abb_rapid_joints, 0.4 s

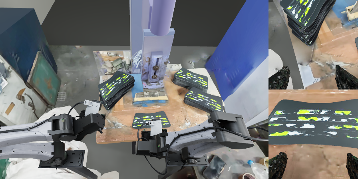R joints 89 73 24 -35 46 82, 126 -146 31, 72 5 -69, 7 -100 0, 80. L joints -74 55 40 -44 -40 -47, 168 124 149, 73 -20 -66, -27 -96 -1, 62. Camera -176 -43 853, 57 -1 -82, -1 -100 0
T_ROB_R: MoveAbsJ [88.7,73.2,24.4,-35.3,45.8,81.6], vmax, fine, tool0;
T_ROB_R: g_MoveTo 80.5;
T_ROB_L: MoveAbsJ [-74.2,55.2,40.2,-44.4,-40.4,-47.3], vmax, fine, tool0;
T_ROB_L: g_MoveTo 62.0;

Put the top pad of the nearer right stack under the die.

T_ROB_R: MoveAbsJ [88.7,73.4,22.6,-33.9,49.3,82.1], vmax, fine, tool0;
T_ROB_R: g_MoveTo 79.7;
T_ROB_L: g_MoveTo 61.1;
